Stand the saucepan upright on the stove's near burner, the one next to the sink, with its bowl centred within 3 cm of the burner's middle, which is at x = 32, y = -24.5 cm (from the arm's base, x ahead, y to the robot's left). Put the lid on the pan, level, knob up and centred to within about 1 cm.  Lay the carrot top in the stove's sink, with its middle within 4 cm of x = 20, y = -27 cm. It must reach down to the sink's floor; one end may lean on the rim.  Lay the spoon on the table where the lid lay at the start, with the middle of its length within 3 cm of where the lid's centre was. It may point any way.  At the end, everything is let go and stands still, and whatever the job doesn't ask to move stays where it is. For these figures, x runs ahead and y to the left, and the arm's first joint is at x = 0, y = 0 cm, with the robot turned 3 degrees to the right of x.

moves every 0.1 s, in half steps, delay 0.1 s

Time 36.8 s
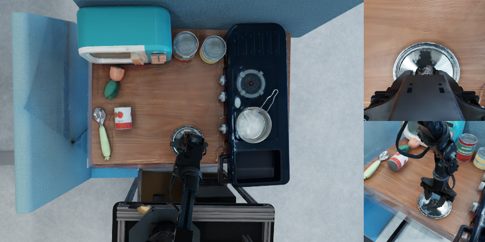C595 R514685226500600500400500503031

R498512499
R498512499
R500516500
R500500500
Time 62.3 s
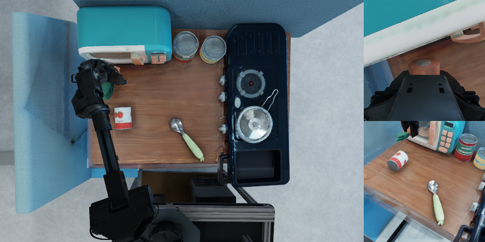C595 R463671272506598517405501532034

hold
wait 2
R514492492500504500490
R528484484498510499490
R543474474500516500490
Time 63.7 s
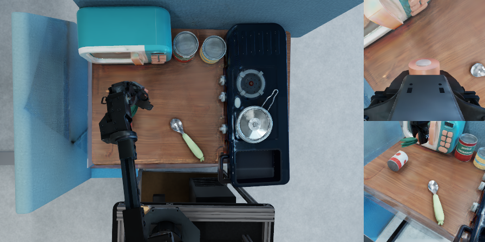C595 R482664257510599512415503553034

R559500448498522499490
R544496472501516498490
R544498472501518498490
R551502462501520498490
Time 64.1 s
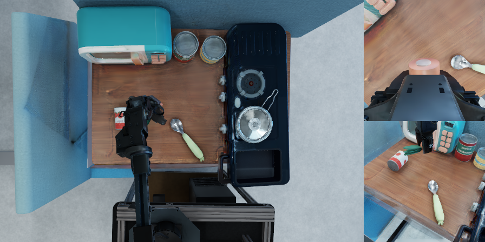C595 R491664249512599509422504562034

R563502450499522497490
R545500470502516497490
R544500472502516497490
R555502464501520498490
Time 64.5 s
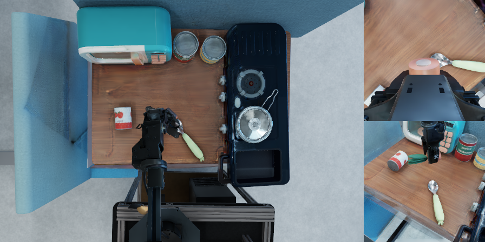C595 R500665242515599507429505570034

R567502455499524497490
R547500474502518497490
R545502473502518497490
R556502465502520497490
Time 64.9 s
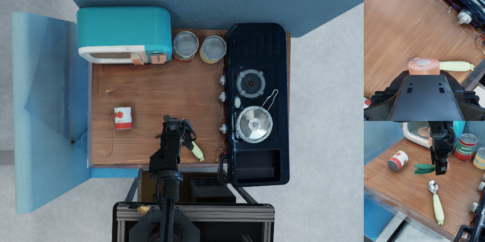C595 R509665236517598505438507578034

R568502461502522497490
R548500472501516498490
R547500474501516498490
R559502469500518496490
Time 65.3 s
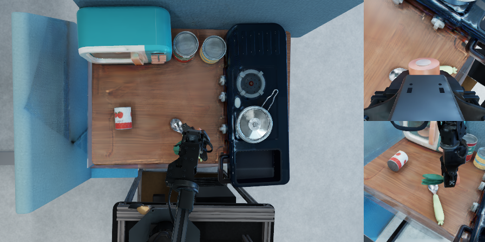C595 R519665230518598503448507585034

R572504463500522496490
R548502477502516497490
R548500477502516497490
R561502473500518496490
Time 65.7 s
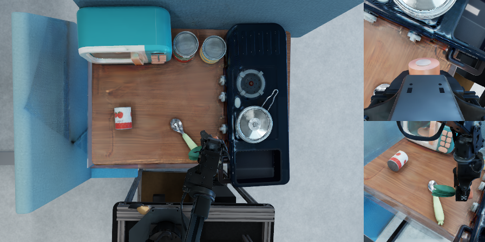C595 R529665225520598501458508591034

R574504466500522496490
R548504477500514496490
R550504478500514496490
R560504474500518496490
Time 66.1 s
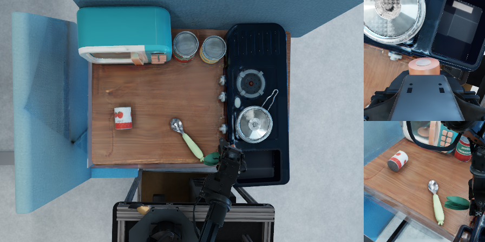C595 R540665220523597500469508595034

R573506468500522496490
R550506478501514498490
R549508479499514497490
R561508477501518494490
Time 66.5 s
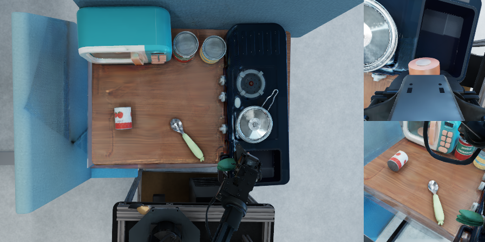C595 R550666215524597496480509597034

R574512471501522494490
R548510477501516498490
R540526482501510498490
R541540484502510497490
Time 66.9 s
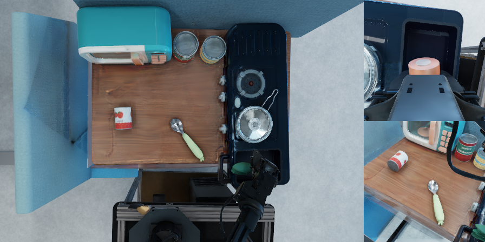C595 R560668211527596495489508599034

R539542483499510497490
R524540486498508499490
R513538494
R506534497
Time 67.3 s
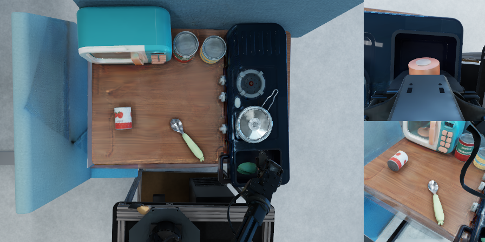C595 R566676209528596494492509599034

R505528496
R503524495
R503514495
R500516496
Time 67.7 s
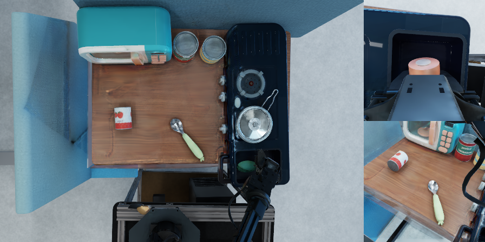C595 R566679209528596494493509599034

R502516497
R500520496
R500520496
R499516497
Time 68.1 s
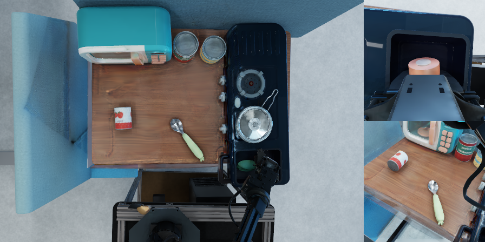C595 R567681209528596494493508599034

R499510497500502500514
R499506497502502501514
R499506497500500500512
R500506496
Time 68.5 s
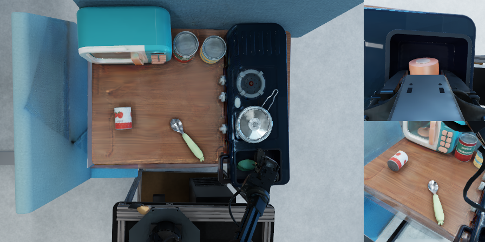C595 R567682210528596494493508599046

R500506496
R501504498
hold
hold
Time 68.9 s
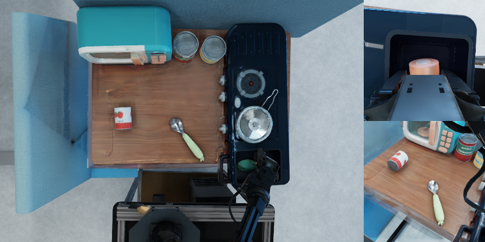C595 R567682210529596495493508599047

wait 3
R500482500
R500466500
R499438502502502501505
R499412502503500499505
R499394502
R499386502
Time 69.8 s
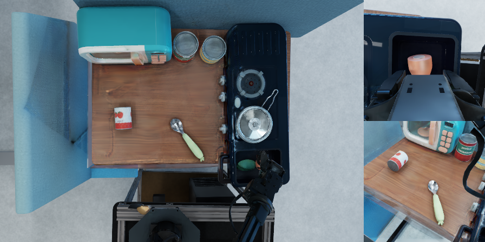C595 R566669208527596493494509599051

R498398503
R498414503
R496452502
R498478503
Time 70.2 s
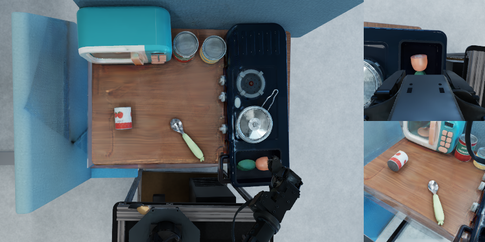C595 R566654209528596494494508600051

R497494501
R497494501
R499494502
R500496500
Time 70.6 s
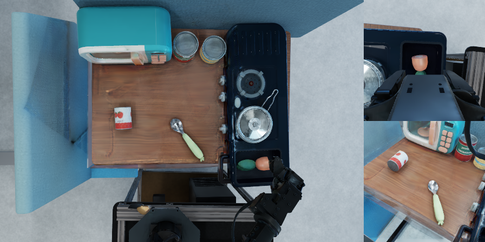C595 R566653209528596494494508600051

hold
hold
hold
hold
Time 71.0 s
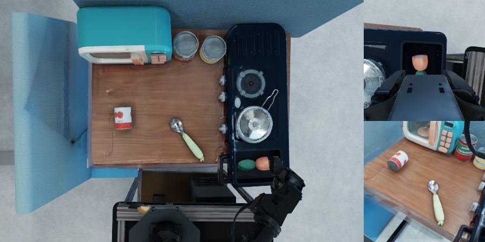C595 R566653209528596495494507600051

hold
hold
hold
hold
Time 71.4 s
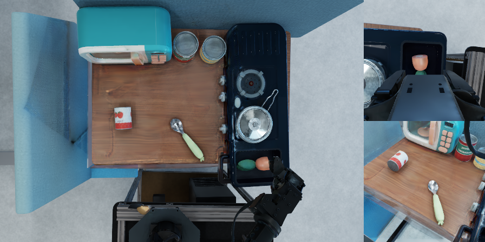C595 R566653209528596495494507600051

hold
hold
hold
hold
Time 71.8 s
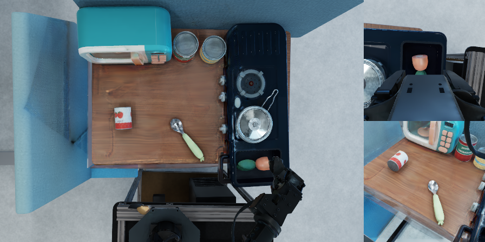C595 R566653209528596495494507600051

hold
hold
hold
hold
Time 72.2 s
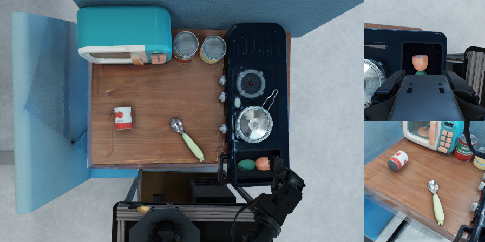C595 R566653209528596495494507600051

done
